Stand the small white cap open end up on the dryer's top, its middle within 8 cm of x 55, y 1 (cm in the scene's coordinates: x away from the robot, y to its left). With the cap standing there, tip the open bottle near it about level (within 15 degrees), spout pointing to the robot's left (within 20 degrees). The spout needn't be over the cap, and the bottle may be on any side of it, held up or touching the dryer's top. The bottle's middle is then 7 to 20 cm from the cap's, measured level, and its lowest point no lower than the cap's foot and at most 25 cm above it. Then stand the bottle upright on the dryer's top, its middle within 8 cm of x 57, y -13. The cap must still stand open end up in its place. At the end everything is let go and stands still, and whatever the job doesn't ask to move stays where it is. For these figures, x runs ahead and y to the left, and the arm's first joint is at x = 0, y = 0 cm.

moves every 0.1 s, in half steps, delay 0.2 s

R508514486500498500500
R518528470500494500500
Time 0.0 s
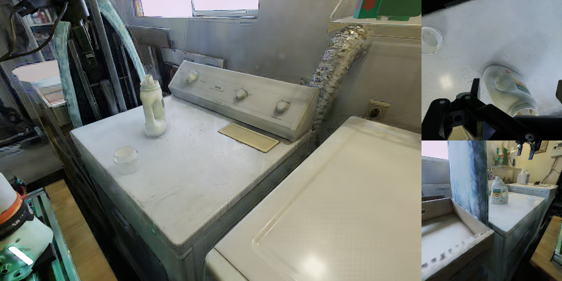C532 R412536417502599514455489589088e343475309

R537556441496472498500
R553578413494452496500
R558586401492432494500
R554586401492422494500
R547580409494414494500
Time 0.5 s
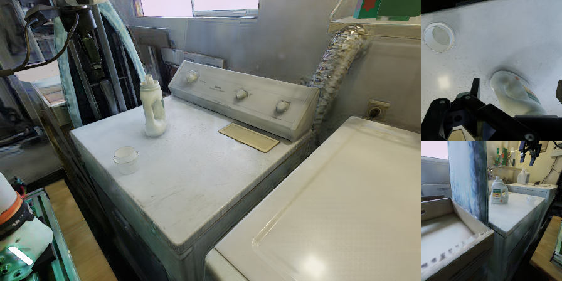C532 R419546407499600509440492579088e344474308

R543576413494412494500
R547582409494412494500
R552590403492412492500
R545596415496432494500
R537600431498452496500
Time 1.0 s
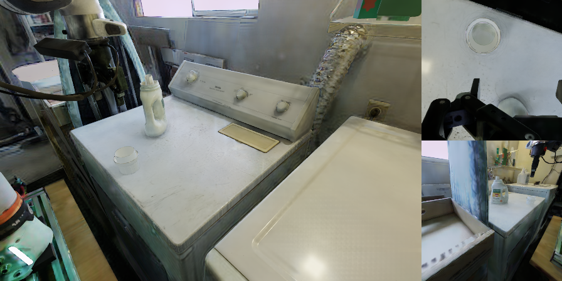C532 R430563389498600501407498538088e349474304

R521584458502472496500
R512568478502484496500
R508540492502492496500
R510520496500494496500
R512506496
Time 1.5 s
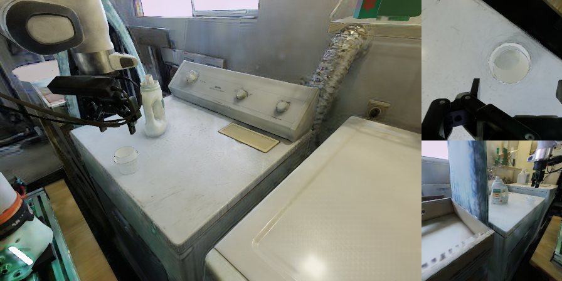C532 R433578381499600500402499520088e351474302

R512500496
R512498498
R510498498
R508498496
R506500496
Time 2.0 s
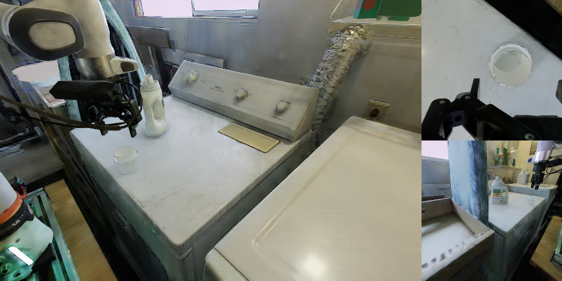C532 R434579381500600500402500519088e351474303

R504500496
hold
hold
hold
hold
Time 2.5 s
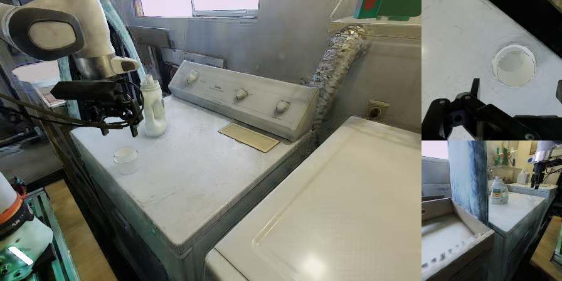C532 R435579380501600500402501518088e351474303

hold
R494516502
R490532506
R488560506
R488580506
R492576504
R496566502
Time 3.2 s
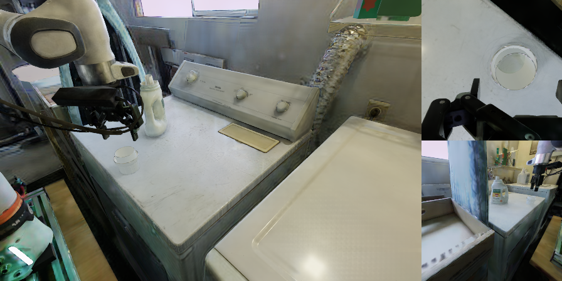C532 R433587381501600501401501517088e353473305

R500548502
R502536502
R502522502
R502512502
R502506502
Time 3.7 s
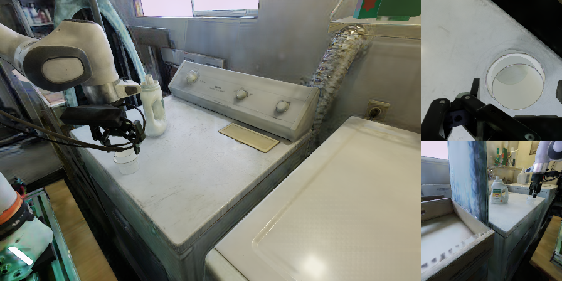C532 R433595381501600500401501517088e357470309

hold
R500502502500504500460
R500502502500504500460
R500502500500504500460
R500502500500502500460
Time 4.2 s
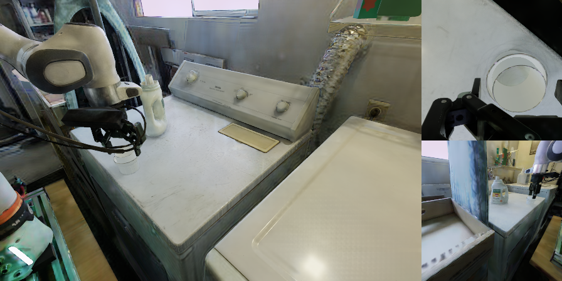C532 R433595381501600500401500517075e358470310

R500500502500502500460
R498502500500502502460
R498502500500502502460
R498502500500500502460
hold
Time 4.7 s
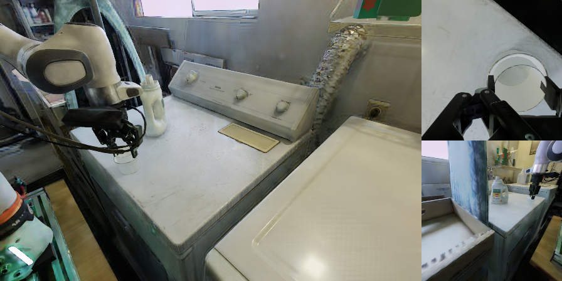C532 R433595381501600501402500518058e358470310

R496502502
R496502502
R496502502
R496502502
R496502502
R496502502
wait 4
R498482498
R498460498
R518428520498494500490
R539398545500488498490
R573402579502464498490
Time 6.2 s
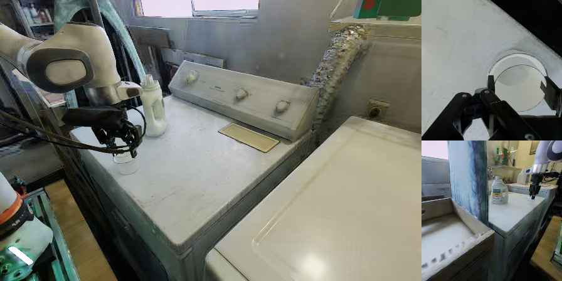C532 R433594381499600499401499517058e360470310

R594422600502442498490
R600454606500426502490
R602478604496420504490
R602488606496418504490
R602488610498416504490
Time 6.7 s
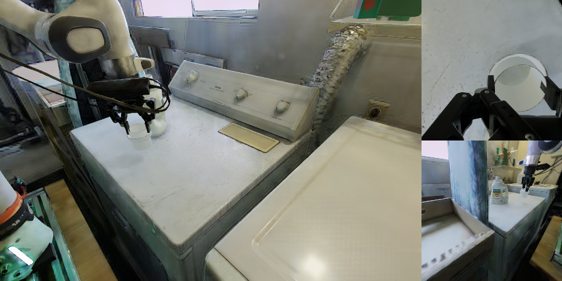C532 R446582397502600501401502484058e369468318

R604486624500416502490
R606484636500418502490
R594502634500438502490
R580522627500456502490
R555540589500474504490
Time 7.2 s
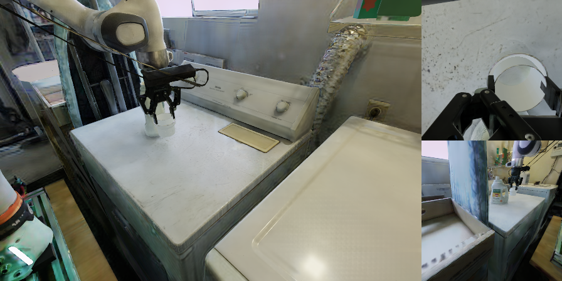C532 R463584419501600500423501437058e385468341

R535548557502486502490
R523536532504492502490
R516518520506496500490
R512504518508496500490
R500500500500500500490
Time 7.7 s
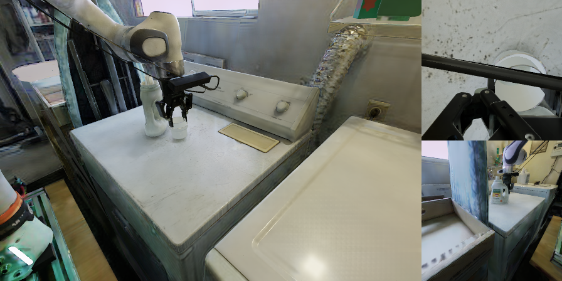C532 R467595426500600496428497431058e391472355

hold
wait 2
R500500500500500500531
R500500500500500500531
R500500500500500500531
R500496500500500500523
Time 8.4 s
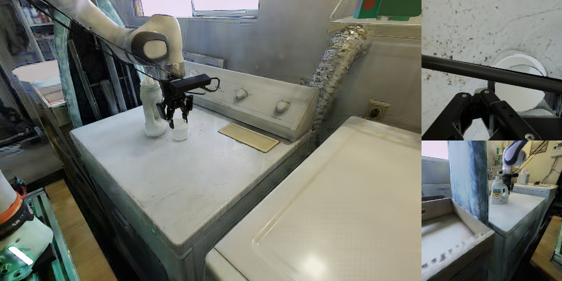C532 R467596426500600496428497431065e392472356

R502490502502500500514
R504486504
R504484504
R504484504
R502486504
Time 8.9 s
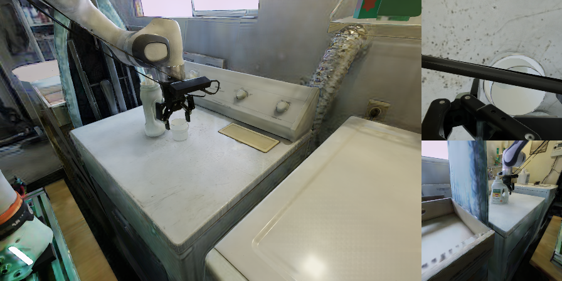C532 R467597426500600495428496431088e392472357

R500488500
R498492498
R498496498
R496500496
R496502496
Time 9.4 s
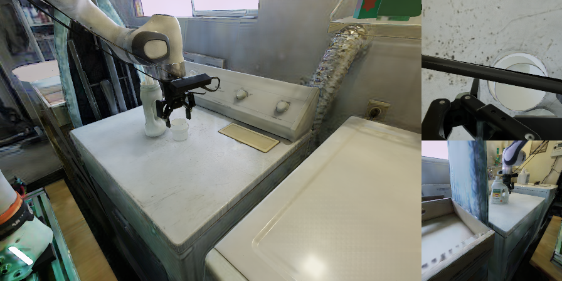C532 R468595426500600496428498431088e392472356

R494502496
R494502498
R494502498
R494502498
R496502498
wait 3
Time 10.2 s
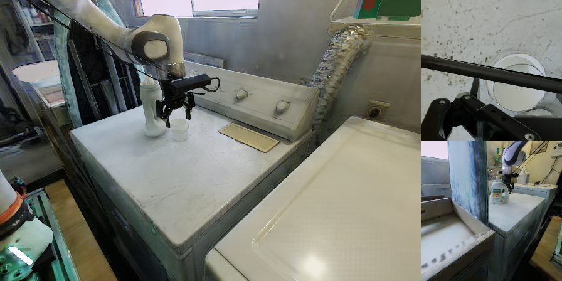C532 R467595426500600496427497431088e392472356

hold
R498480502
R498462502
R496426500512508506500
R496398500524518510500
R482398494538530517500
R468410483548536523500
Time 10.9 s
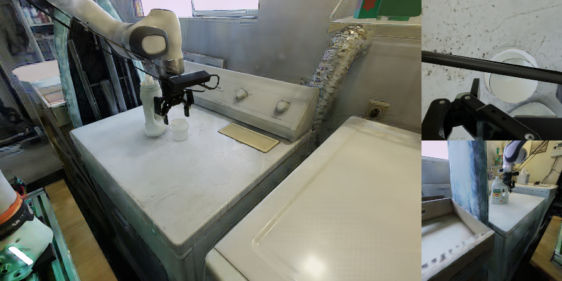C532 R466589426497600500425498434088e390470351

R448440475554540527482
R436462469556542527482
R430474469556542525484
R428478473556542523495
R426478477548538521500
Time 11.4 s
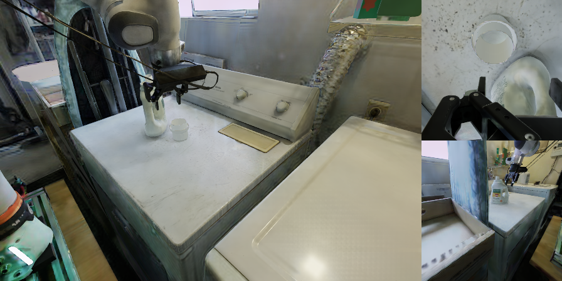C532 R458575424483592536411501455070e382467334

R426476479542534517500
R436478485530526510500
R446482491520518504500
R468490495512510500500
R486496500506508498500
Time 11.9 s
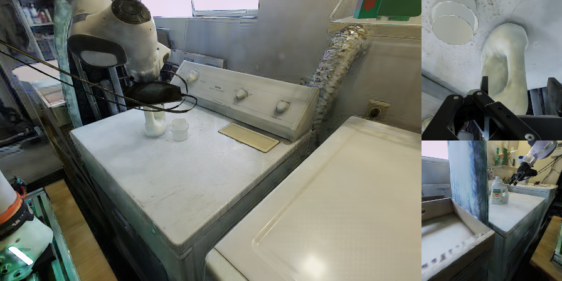C532 R444571421482578560404499472070e374467318

R500500504502506498500
R508504506500506498500
R510504506500506498500
R512504506498506498500
R510504504
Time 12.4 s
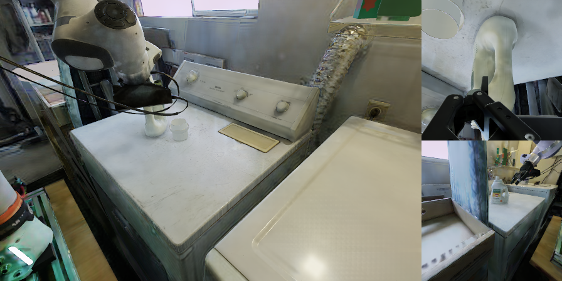C532 R442570421483576562404500473070e371468312

R508504502
R506504500
R504504498
R504504498
R502504498
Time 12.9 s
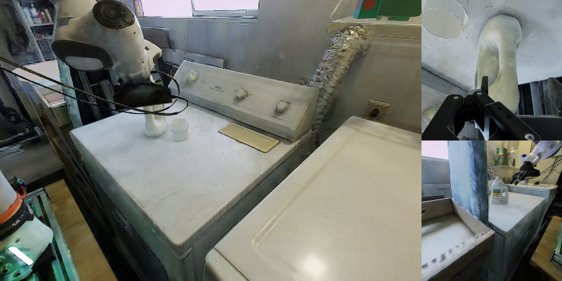C532 R442570421484576563403500475070e371468312

R502504500
R502504500
hold
hold
hold
hold
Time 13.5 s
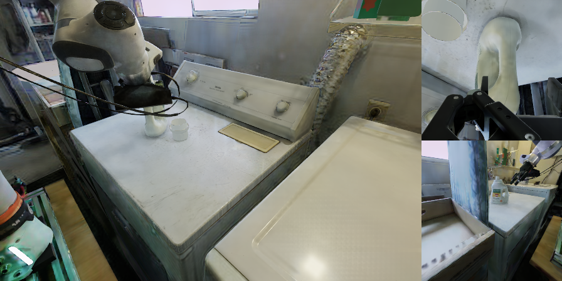C532 R442570421484577562403500475070e372468312

R502496502
R502496502
R504512512502498500500
R506528522502494500500
R499554542502488500500
R495574558502482500500
R495578558500484498500
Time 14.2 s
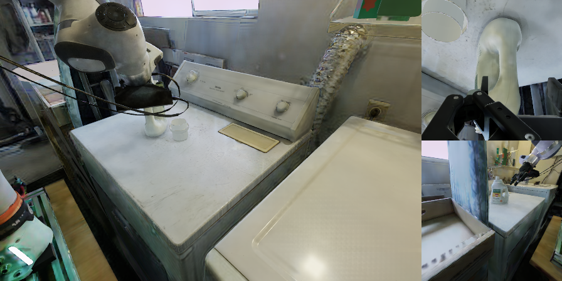C532 R442574424482576562404499473070e375467317

R499572554500490498500
R503554542500494496500
R505538532
R508520520
R508508512506498498500
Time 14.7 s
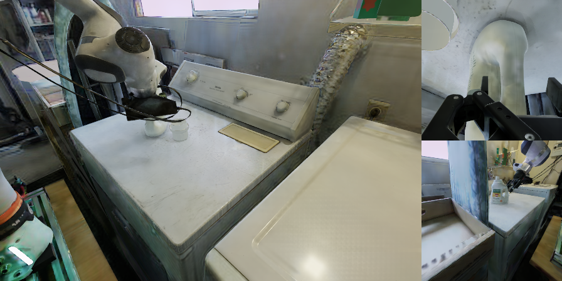C532 R440585431479578559405498468070e381466328

R506500506506498498460
R506498504506498498460
R504496504506498498460
R502498504506498498460
R500498502506498498460
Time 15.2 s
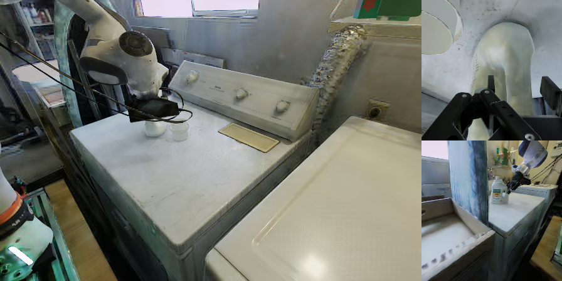C532 R440586433479578559405499468048e383466331

R500500500504498500463
R498500500502500500471
R498500500500500500471
R498500500500500500471
R496480496
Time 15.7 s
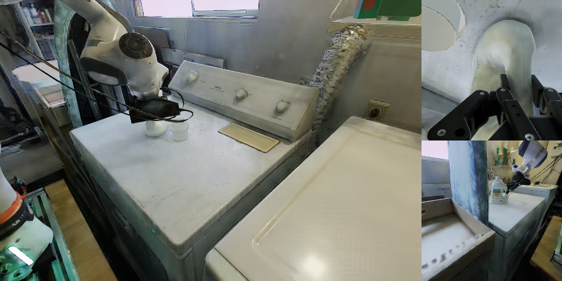C532 R441586433480577561405500468029e382466330

R492460492
R484422472
R477382454
R475354426490498498490
R476342402480496492490
R488350382462492479490
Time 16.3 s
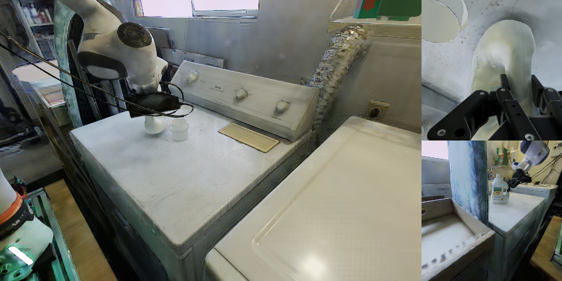C532 R441575428479580556407500464029e376467322

R502362372448490471490
R528382374437488465490
R552400379431490463490
R576424391427490461490
R594440401427490461490
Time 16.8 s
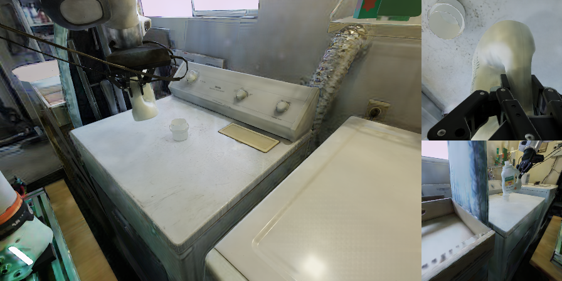C532 R442554408488595529412503452029e364469311

R609456420425490461490
R619468436425490461490
R629478460425488461490
R632484476425488459490
R634490496425488459490
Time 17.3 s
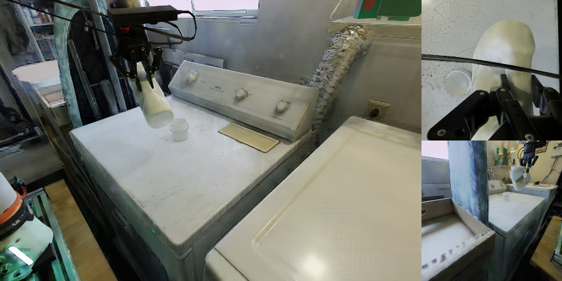C532 R461548391514597480421499438029e367467322

R634492508425488457490
R624492522433490459490
R614492532441492461490
R592488531455496467490
R574482527466498473490
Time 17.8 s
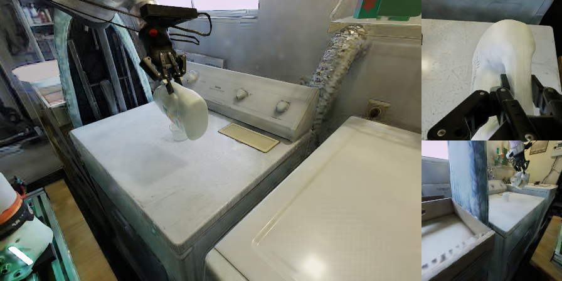C532 R481552392538575445429486431029e379467340

R550476519480502480490
R532468511490504482490
R520464504496504484490
R514462502498504484490
R510464500500504486490
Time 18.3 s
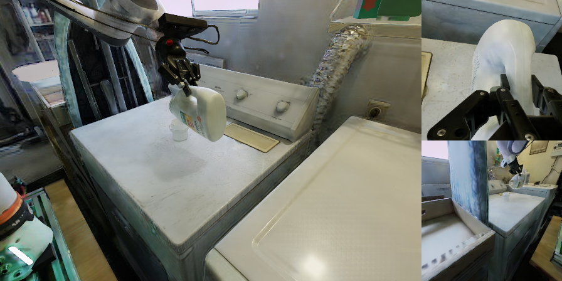C532 R488554395542567438430481431029e387469349

R510466500500504486490
R508472500500504488490
R504482498500502492490
R500492496
R498498496
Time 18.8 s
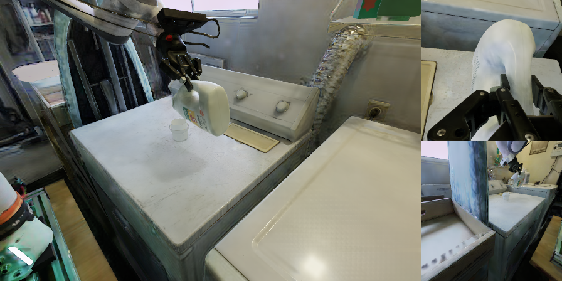C532 R489549395545564438428485433029e387469349

R498500496
R498500496
R496500496
R496500498
R496502498
R496502498
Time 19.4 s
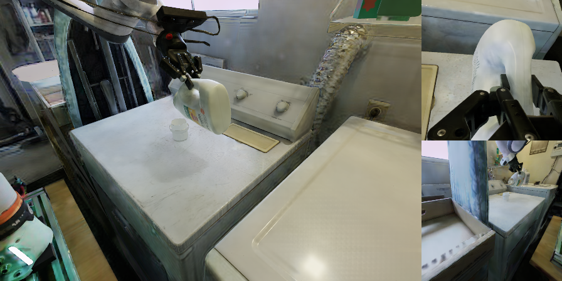C532 R489549395545563438427486433029e387469349

R498504498
R498502498
hold
hold
hold
hold
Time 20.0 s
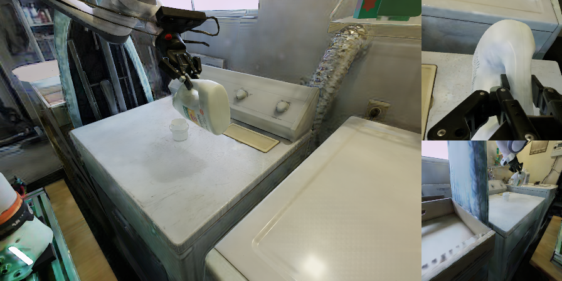C532 R489549394545564438427486433029e386468347

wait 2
R506502498510504504490
R510504496520508506490
R516510488540518513490
R524514484558526519490
R530518480572532521490
R534520483580534523490
R530528488582534523490
R524538492582534523490
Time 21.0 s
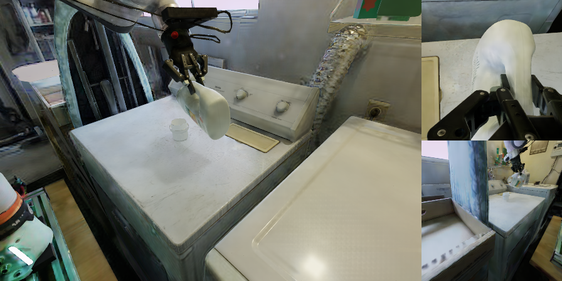C532 R493552391527588460416501445029e385468342

R514552498582534523490
R506562500582536523490
R498568504582536521490
R494570504584536521490
R488568506582536519490
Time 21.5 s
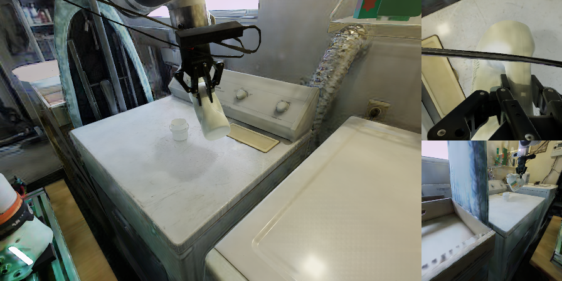C532 R495562389508600502406508467029e385467337

R486566508582538519490
R488560510576536517490
R490554512570534515490
R498552512552528511490
R508554510538522507490
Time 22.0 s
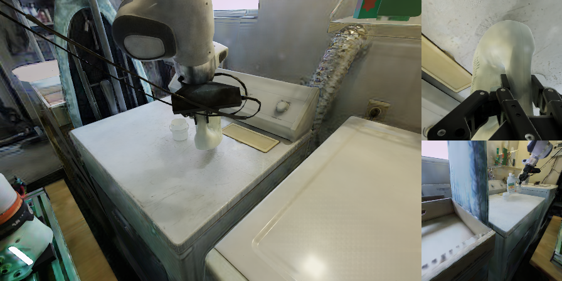C532 R490576391499584554400502495029e387467334

R516546508522514502490
R520538506512508498490
R524530504506504498490
R524526502504504496490
R524516502504504496490
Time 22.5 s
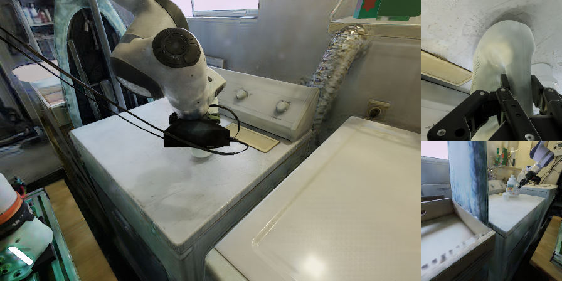C532 R488583392500578563400499501029e389468335

R524510502502504496490
R522506502
R522502502
R522502502
R522502502
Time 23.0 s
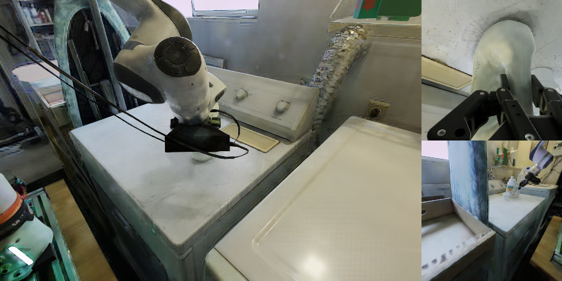C532 R488585392500578563400499501029e391468336

R520502502
R516502502
R514500502
R510498502
R506498502
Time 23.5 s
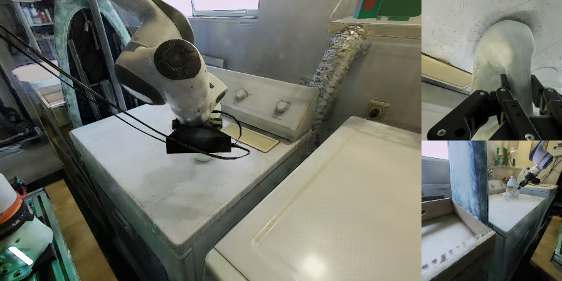C532 R490585392502577564400500503029e392468336

hold
hold
hold
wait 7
R496498500502500502540
R496498500502500502540
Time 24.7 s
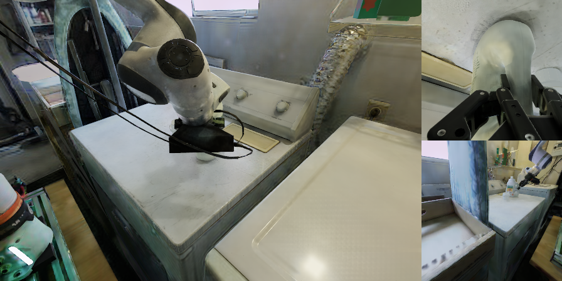C532 R492585392502577564400501503029e392468337

R496498500502500502540
R496500500500500500540
R496490488500500500540
R494478478500500500532
R495450456500500500523
